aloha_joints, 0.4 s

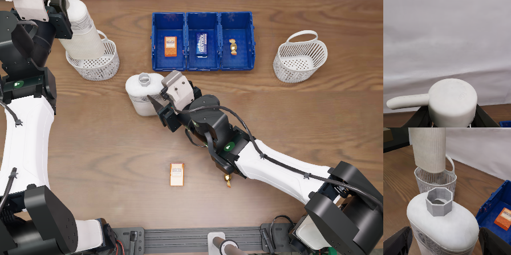R joints 47 94 48 31 4 1, 342 94 197, 71 65 -27, 68 -74 1, 59. L joints 12 91 70 14 20 2, 502 305 340, 98 -13 -12, -13 -99 2, 31. Camera 30 36 908, 29 -2 -96, -3 -100 1
[0.216, 1.580, 1.216, 0.237, 0.352, 0.033, 0.33, 0.819, 1.635, 0.830, 0.537, 0.065, 0.016, 0.63]

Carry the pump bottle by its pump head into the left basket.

[0.214, 1.569, 1.224, 0.241, 0.355, 0.032, 0.00, 0.826, 1.646, 0.834, 0.541, 0.069, 0.019, 0.64]
